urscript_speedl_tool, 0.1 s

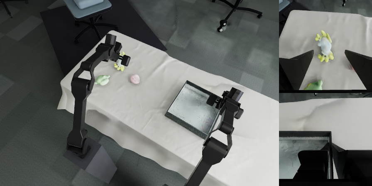R 491 954 483, 31 82 48, 84 0 -54, 2. L -129 887 786, 25 82 52, 90 0 -43, 85. Camera 996, 0 86 51, 100 0 0

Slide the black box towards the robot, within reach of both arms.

speedl(in_tool([-0.052, -0.024, -0.020, 0.00, 0.00, 0.00]), a=5) # right
rq_move(255) # right
speedl(in_tool([0.000, 0.000, 0.000, 0.00, 0.00, 0.00]), a=5) # left
rq_move(0) # left
